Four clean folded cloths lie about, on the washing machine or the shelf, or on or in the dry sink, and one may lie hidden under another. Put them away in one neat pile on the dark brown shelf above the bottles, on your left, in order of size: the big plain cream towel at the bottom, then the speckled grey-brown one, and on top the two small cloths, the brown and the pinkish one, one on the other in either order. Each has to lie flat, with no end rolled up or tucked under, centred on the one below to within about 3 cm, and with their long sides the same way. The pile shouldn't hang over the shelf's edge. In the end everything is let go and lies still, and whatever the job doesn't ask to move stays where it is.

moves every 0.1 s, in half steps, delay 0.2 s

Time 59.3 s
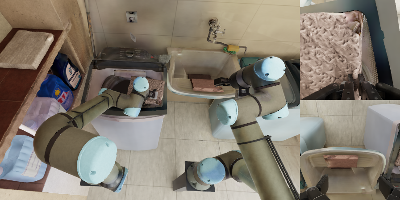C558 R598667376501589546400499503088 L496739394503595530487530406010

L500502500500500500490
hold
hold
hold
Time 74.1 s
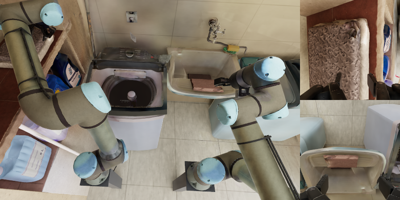C558 R598667376501589546400499503088 L362642426446584503584554495049

L505492497
L500496498
L500496498
L500496498
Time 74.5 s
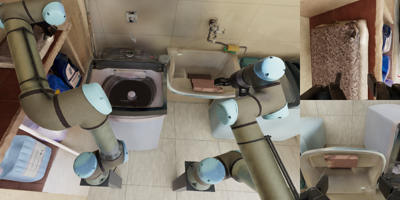C558 R598667376501589546400499503088 L364640426444583503583556495049

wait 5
R499500504
R495504517494500499500
R489508539488500498500
R483516560480500496500
R479524579474500495500
R476538595469498494500
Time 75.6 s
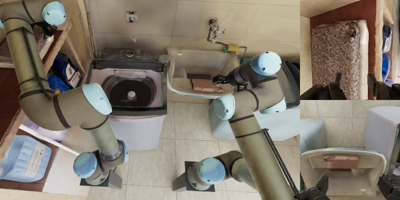C558 R597669382502591541400500504088 L364639426444583503583556495049

R473554609465498493500
R473572619462500495500
R474590627460500495500
R476610630460500497500
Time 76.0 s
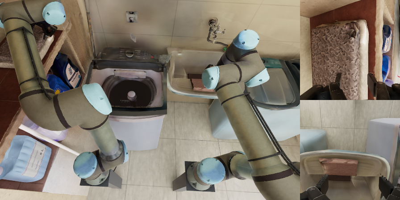C558 R592678400505598521400505502088 L364639426444583503583556495049

R479628624458500496500
R484642617460502498500
R488652606460502497500
R493654590464502499500
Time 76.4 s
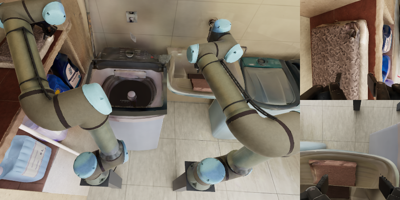C558 R588696420507600499400507501088 L364639425444583503583556495049

R496652575466502498500
R499640559469502500500
R500620545476502499500
R502592531482502501500
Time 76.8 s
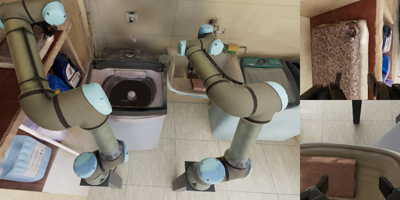C558 R587726438508596474400509501088 L364639426444583503583556495049

R503558517490502500500
R501526506
R500506500
hold
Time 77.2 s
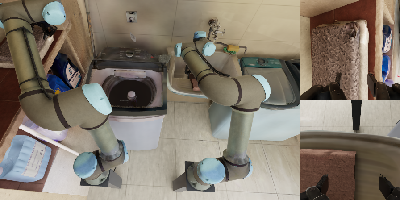C558 R587738442508594466400509501088 L364639426444583503583556495049

hold
hold
R502512502500500500463
R503524505500500500463
R505534505498500500464
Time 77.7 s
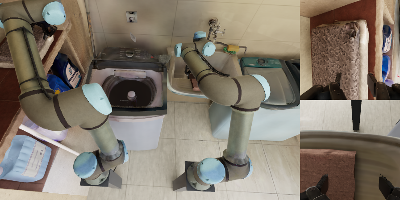C558 R587739442508594466400508501087 L364639426444583503583556495049

R507534505498498500481
R507534505
R505526507
R504530501
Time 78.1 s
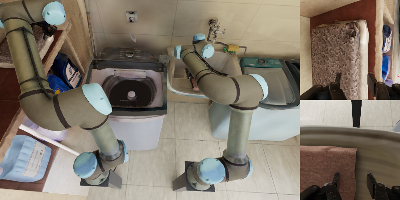C558 R588745443508593465400508500050 L364639426444583503583556495049

R504530499
R506534499
R504528501
R504518501500500500460
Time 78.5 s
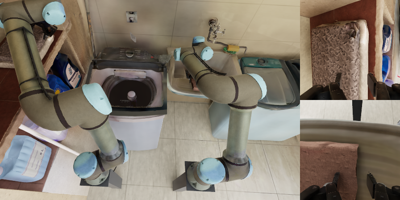C558 R588749443508593465400508500050 L364639426444583503583556495049

R502508498500500500460
R502502498500500500460
R500500498500500500468
R500500498500500500484
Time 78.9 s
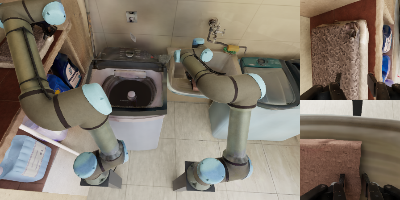C558 R589752443508594465400508501024 L364639426444583503583556495049

R500500498500500500491
R500498498500500500491
R500498498500500500491
hold
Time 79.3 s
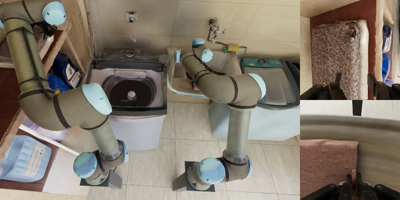C558 R589752443508594465400508501009 L364639426444583503583556495049

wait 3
R504488501
R506476501
R508466501
R507466503
R508468501
R509466504
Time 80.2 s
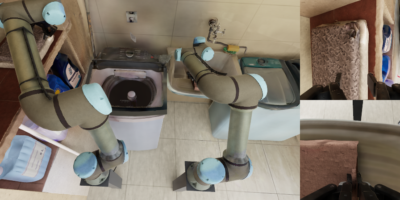C558 R590749443508593465400508501009 L364639426444583503583556495049

R510466502
R509464504
R508466501
R507466503
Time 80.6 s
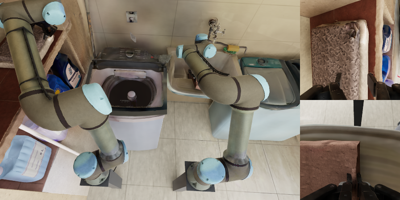C558 R592742442508593465400508501009 L364639426444583503583556495049

R506478503
R503488505
R500496502
hold
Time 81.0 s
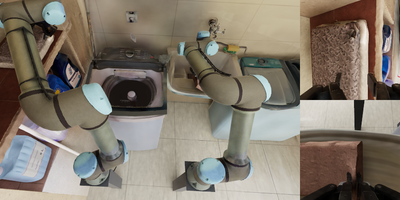C558 R593738443508593465400508501009 L364639426444583503583556495049

hold
R495464507506500499491
R479372516521500498491
R460256517539498497491
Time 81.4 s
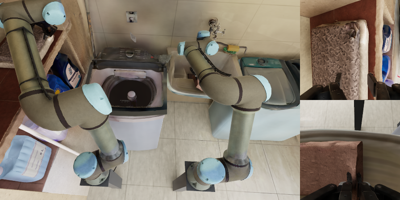C558 R593738443508594465400508501009 L364639426444583503583556495049

R453184499551498497491
R469286490535498498491
R478318476530500502491
R486374477520500502491
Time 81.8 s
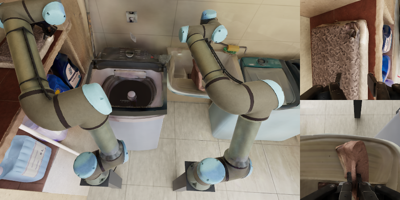C558 R587697444509599487400510502009 L364639426444583503583556495049

R488392479518500501491
R497470493
hold
hold
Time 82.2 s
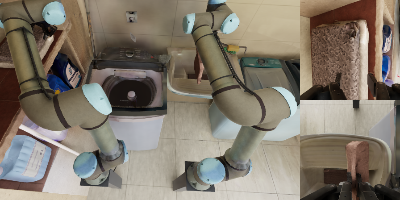C558 R584676440509600500400509503009 L364639426444583503583556495049

hold
hold
hold
hold
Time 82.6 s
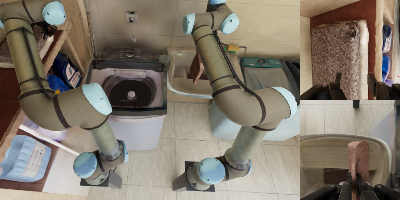C558 R584676440509600500400509503009 L364639426444583503583556495049

hold
hold
hold
hold
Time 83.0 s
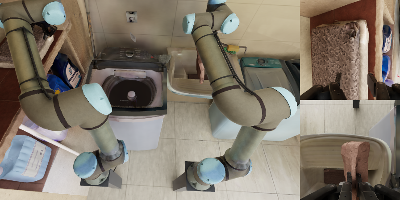C558 R584676440509600500400509503009 L364639426444583503583556495049

hold
hold
hold
hold
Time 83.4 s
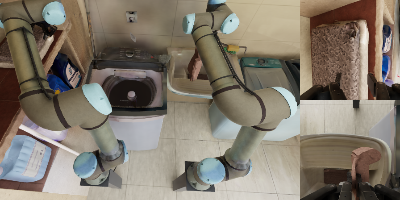C558 R584676440509600500400509503009 L364639426444583503583556495049

hold
hold
hold
hold
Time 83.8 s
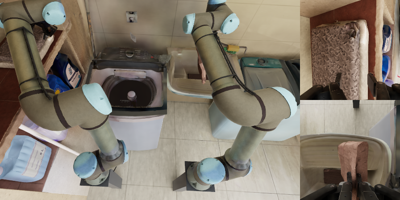C558 R584676440509600500400509503009 L364639426444583503583556495049

hold
hold
hold
hold
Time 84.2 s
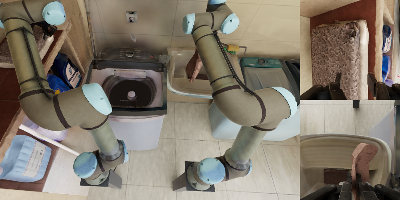C558 R584676440509600500400509503009 L364639426444583503583556495049

hold
hold
hold
hold
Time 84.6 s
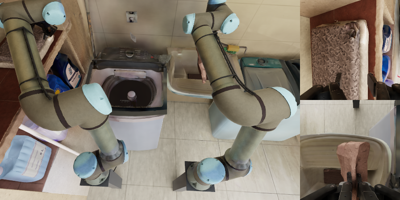C558 R584676440509600500400509503009 L364639426444583503583556495049

hold
hold
hold
hold
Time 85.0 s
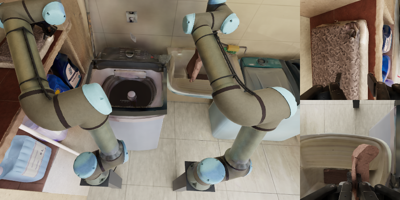C558 R584676440509600500400509503009 L364639426444583503583556495049

hold
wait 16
R464504495
R373510480
R269520450
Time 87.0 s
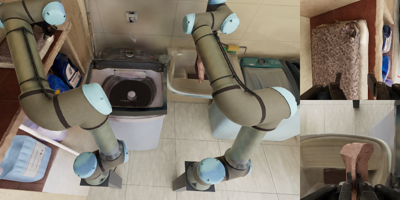C558 R584676440509600500400509503009 L364639426444583503583556495049

R210524417
R309518435
R340516431
R392512447
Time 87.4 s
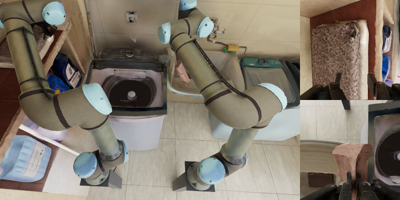C558 R546679431509600500400509503009 L364639426444583503583556495049

R407510452
R478504488
hold
hold
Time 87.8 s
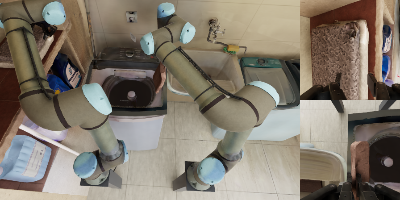C558 R527680422509600500400509503009 L364639426444583503583556495049

hold
hold
R478520506
R417564521504500499492
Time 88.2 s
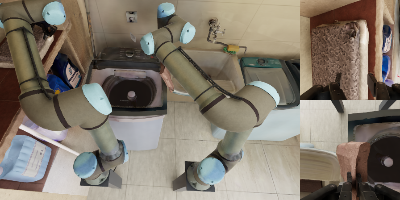C558 R527680423509600500400509503009 L364639426444583503583556495049

R336624530511500498492
R277674525515500497492
R265690505516500499492
R293672485514500501492
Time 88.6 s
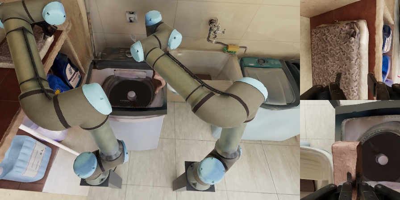C558 R509694426509599504400509503009 L364639426444583503583556495049

R360620478510500500492
R434560485
R485518495
R500504500
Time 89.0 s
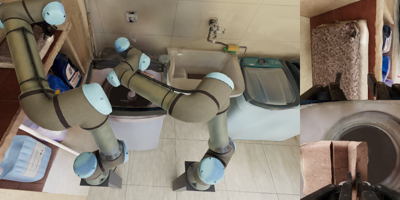C558 R475721424509599512400509504009 L364639426444583503583556495049

hold
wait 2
R490508500
R480512500
R469516502
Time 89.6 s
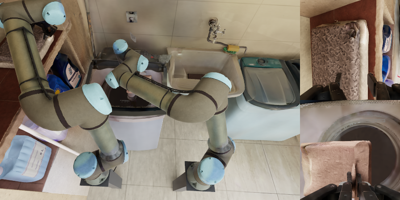C558 R475722424510599512401509504009 L364639426444583503583556495049

R469514502
R469516502
R469516500
R467518500
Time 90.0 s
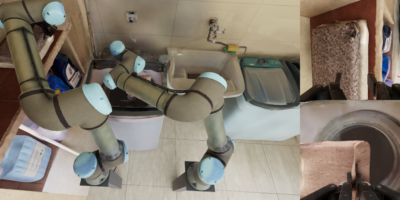C558 R470725425510599512400509504009 L364639426444583503583556495049

R472520499
R474522499
R476522499
R474522499
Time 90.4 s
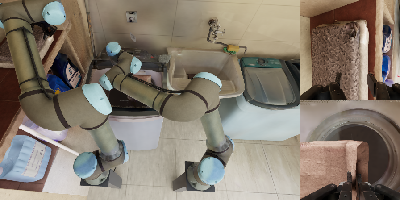C558 R464726425508599513400508504009 L364639426444583503583556495049

R474522497
R472520497
R470516498
R467508502
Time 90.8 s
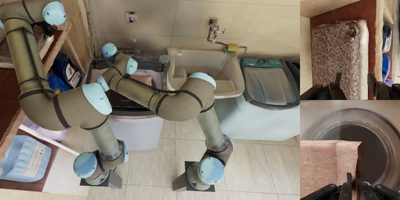C558 R459729425509599513400509504009 L364639425444583503583556495049

R471508501
R482504501500500500516
R492502499500500500516
R498500500500500500516
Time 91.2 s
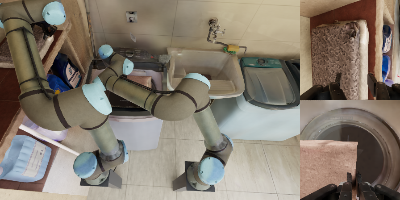C558 R454731425510599512401509504009 L364639425444583503583556495049

R498498500500500500505
hold
hold
hold
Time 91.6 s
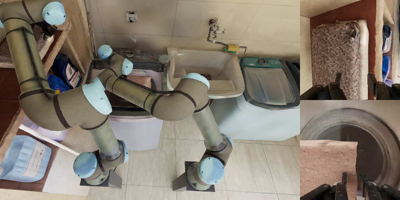C558 R454731425510599512401509504025 L364639425444583503583556495049

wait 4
R498490500500500500526
R496478499500500500526
R494468501500500500525
R494464501500500502511
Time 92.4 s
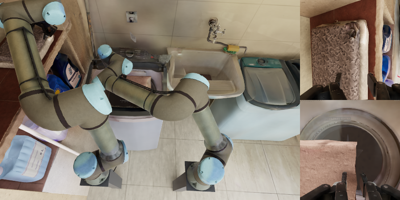C558 R453731425510599512401509504032 L364639425444583503583556495049

R496474501
R498476500
R498470500
R496462499
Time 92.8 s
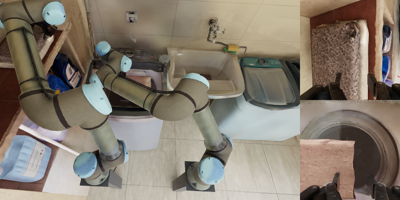C558 R452726425509599512400509504050 L364639425444583503583556495049

R494462499
R496472499
R498484500
R500494500
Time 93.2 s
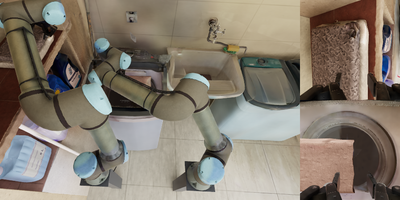C558 R452721425509599512400509504050 L364639425444583503583556495049

R500494500
R500496500
hold
hold
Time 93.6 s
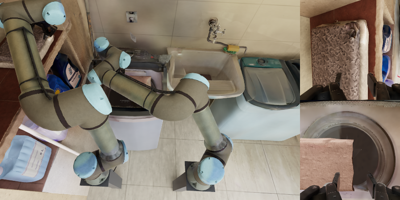C558 R451720425509599512400509504050 L364639425444583503583556495049

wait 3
R523500519
R583504565498500498500
R674508624497500495500
R762512667495500495500
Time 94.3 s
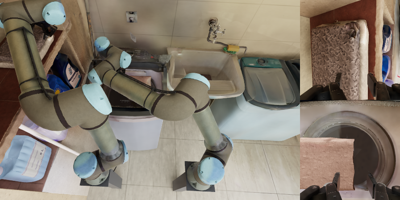C558 R456720429509599512400509504050 L364639425444583503583556495049

R694508616
R730508610494500497500
R776512603494500497500
R749510592
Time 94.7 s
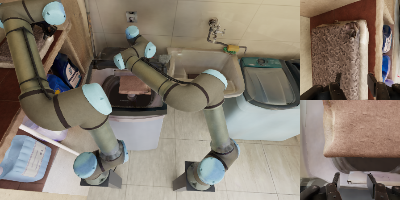C558 R491721450512599510401511504050 L364639425444583503583556495049

R738510563496500499500
R738508545494500499500
R715508536
R658506515
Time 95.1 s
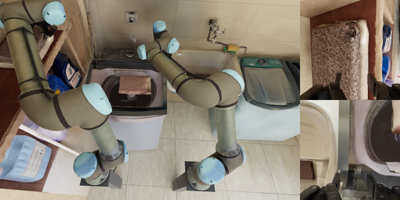C558 R535723465513599506401513503050 L364639425444583503583556495049

R601504505498500500500
R587504504
R520500502
hold
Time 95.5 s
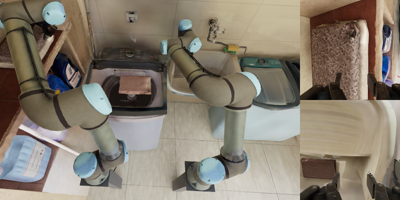C558 R567724469513599504401513503050 L364639425444583503583556495049

hold
hold
hold
R511528516
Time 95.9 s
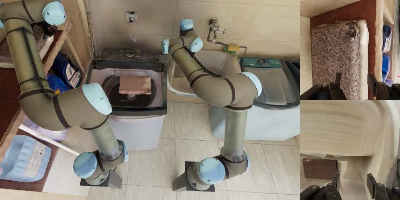C558 R567724469513599504401513503050 L364639425444583503583556495049

R540594556498500498500
R582682603496500497500
R621756623494500497500
R589684580
R595692559496500497500
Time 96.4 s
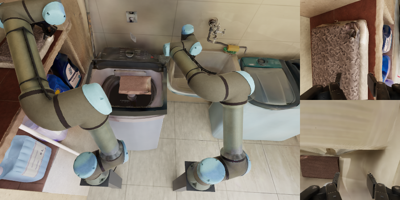C558 R576744481514599503401514503050 L364639425444583503583556495049

R595682544496498497500
R602690542
R550592516
R512524502
